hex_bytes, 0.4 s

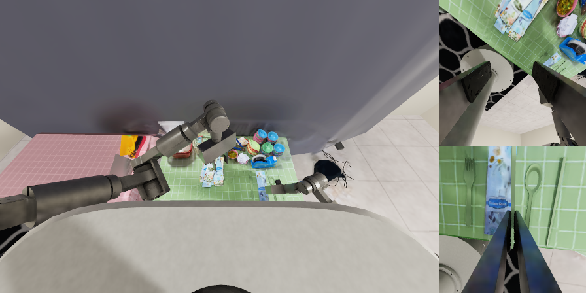R 329 906 299, -8 96 28, 100 6 8, 3. L 7 646 340, 10 99 -13, 80 0 60, 60. Base. Camera 973, 0 82 57, 100 -1 0

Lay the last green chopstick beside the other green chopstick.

5CCD728BA6EC89F8CBFFF8008008008008008005B98008007FD
